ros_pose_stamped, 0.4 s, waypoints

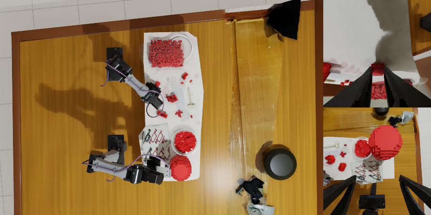R 281 -322 293, 46 -1 -89, -2 -100 0, 90. L 242 124 15, 20 30 -93, -83 56 0, 23. Camera 351 1 1996, -4 0 -100, 100 -1 -4
right_pose: {position: {x: 0.2807, y: -0.3219, z: 0.2927}, orientation: {x: 0.972, y: -0.008, z: 0.235, w: 0.003}}
right_gripper: {position: 0.0896}
left_pose: {position: {x: 0.2423, y: 0.1239, z: 0.0155}, orientation: {x: -0.459, y: 0.869, z: 0.086, w: 0.161}}
left_gripper: {position: 0.0227}

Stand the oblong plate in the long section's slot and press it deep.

right_pose: {position: {x: 0.2806, y: -0.3219, z: 0.2927}, orientation: {x: 0.972, y: -0.008, z: 0.235, w: 0.003}}
left_pose: {position: {x: 0.2447, y: 0.1164, z: 0.0438}, orientation: {x: -0.469, y: 0.872, z: 0.065, w: 0.124}}
left_gripper: {position: 0.0000}
